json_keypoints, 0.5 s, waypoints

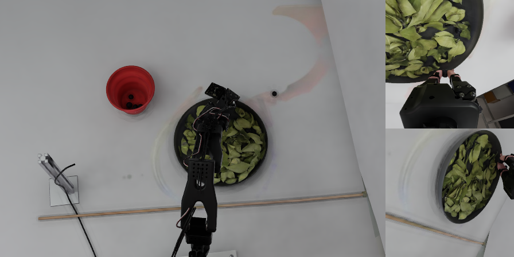R 353 -88 70, 53 -18 -83, 65 72 25, 9. Camera -146 27 1358, 33 -4 -94, -12 -99 0
{"arm": {"points": [290.1, -65.9, 169.4, 343.9, -98.3, 66.1, 362.5, -77.8, 73.3]}}

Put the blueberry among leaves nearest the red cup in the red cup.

{"arm": {"points": [306.1, 32.6, 212.6, 378.7, 34.4, 116.3, 381.7, 57.6, 122.0]}}
